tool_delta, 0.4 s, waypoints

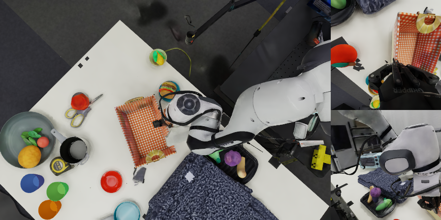R -3 1129 99, -22 97 -8, -91 -24 -33, 6. Camera 1215, 0 99 14, 100 0 0

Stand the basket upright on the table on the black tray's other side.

R512522385503500479495
